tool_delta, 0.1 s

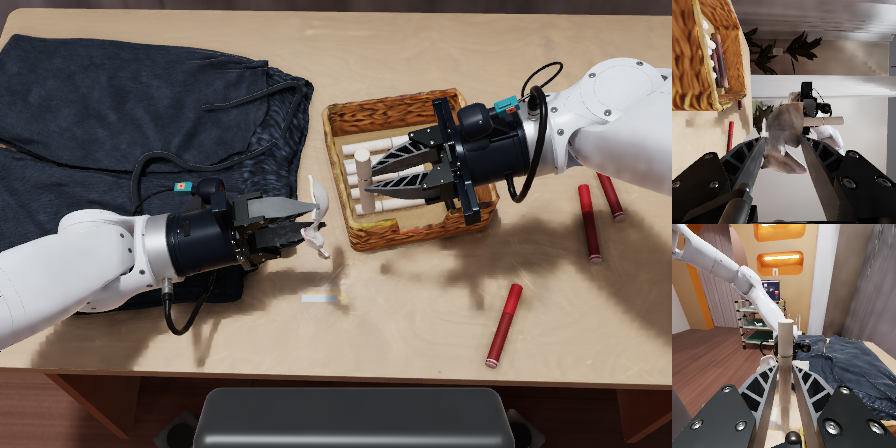R 32 635 402, -97 21 -14, -15 0 99, 14. L -32 696 387, 98 -11 14, -11 -99 -1, 38. Camera 851, -1 88 48, 100 1 0

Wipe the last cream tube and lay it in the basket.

R494515484499486499486 L501529479504500500462
